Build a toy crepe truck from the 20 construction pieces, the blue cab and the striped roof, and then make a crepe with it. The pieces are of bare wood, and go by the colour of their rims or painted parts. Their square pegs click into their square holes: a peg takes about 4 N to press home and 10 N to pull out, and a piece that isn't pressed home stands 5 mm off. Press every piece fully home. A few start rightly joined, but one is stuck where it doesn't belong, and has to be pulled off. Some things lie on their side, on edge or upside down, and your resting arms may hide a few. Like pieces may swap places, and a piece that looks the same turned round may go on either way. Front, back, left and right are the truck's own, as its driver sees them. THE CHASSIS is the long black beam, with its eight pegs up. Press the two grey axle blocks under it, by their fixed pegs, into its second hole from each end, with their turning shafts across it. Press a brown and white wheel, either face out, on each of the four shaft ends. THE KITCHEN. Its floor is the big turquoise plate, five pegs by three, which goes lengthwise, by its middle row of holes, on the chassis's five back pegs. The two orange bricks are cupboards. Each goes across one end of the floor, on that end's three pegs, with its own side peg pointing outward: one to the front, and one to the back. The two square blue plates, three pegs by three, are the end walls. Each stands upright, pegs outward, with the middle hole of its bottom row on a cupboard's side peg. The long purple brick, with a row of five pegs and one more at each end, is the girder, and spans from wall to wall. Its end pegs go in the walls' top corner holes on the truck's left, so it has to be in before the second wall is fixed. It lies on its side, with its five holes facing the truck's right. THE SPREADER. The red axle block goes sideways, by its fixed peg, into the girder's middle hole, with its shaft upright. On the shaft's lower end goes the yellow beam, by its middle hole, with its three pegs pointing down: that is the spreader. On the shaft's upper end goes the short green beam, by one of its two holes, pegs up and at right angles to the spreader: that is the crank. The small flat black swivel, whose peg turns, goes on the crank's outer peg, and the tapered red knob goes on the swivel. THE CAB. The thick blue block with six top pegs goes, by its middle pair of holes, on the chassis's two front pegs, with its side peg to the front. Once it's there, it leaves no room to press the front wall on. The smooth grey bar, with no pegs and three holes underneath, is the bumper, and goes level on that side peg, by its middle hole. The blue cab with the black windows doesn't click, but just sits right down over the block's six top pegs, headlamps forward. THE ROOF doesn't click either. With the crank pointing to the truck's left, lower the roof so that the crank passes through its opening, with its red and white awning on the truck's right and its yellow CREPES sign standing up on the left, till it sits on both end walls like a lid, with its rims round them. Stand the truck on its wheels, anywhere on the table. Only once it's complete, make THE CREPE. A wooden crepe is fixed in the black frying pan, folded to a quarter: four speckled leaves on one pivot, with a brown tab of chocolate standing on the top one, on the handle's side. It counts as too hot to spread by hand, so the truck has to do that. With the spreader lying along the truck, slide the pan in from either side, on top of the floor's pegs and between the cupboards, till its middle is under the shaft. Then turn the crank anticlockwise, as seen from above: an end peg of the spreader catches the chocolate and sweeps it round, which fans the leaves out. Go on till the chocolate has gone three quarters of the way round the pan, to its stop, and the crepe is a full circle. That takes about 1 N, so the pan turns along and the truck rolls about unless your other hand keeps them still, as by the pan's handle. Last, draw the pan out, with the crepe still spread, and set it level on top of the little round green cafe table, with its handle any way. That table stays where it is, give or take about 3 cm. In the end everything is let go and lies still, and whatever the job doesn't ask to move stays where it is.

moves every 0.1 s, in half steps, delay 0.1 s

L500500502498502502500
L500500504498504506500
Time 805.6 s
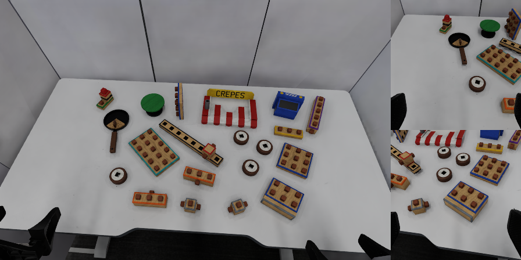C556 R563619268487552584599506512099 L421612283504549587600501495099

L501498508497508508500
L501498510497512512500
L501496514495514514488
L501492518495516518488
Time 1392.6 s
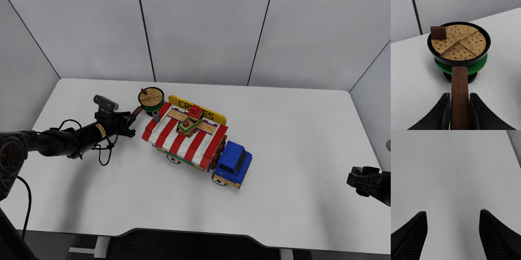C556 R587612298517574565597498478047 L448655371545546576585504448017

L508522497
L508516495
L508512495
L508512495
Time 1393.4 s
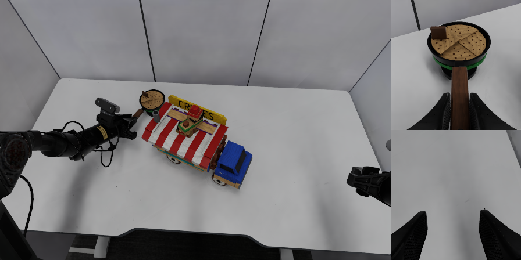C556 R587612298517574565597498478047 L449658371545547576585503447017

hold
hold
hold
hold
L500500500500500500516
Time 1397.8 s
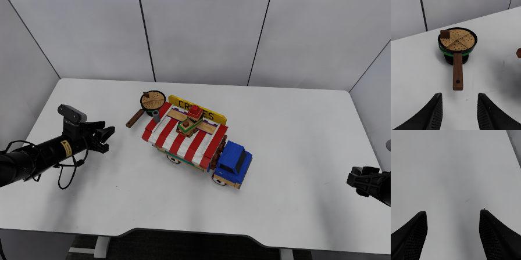C556 R587612298517574565597498478047 L437641351546547575585502447031

hold
hold
hold
hold
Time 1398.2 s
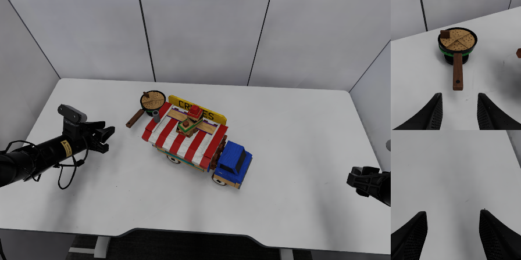C556 R587612298517574565597498478047 L437641351546547575585502447031

done
